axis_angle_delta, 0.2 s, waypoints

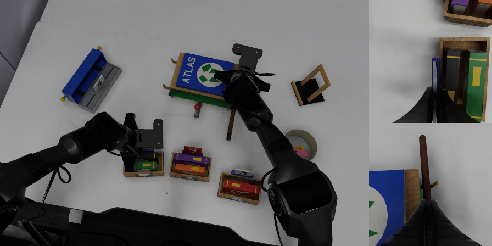R 528 -106 140, 65 -5 -76, -10 -99 -2, 0. L 286 134 102, 21 -13 -97, -96 -22 -18, 2. Camera 30 -37 944, 38 7 -92, 19 -98 0

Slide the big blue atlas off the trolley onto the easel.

right position: 0.6 0.8 0.2; rotation: -0.41 -0.56 0.72 3.6; gripper: 0.0
left gripper: 0.0
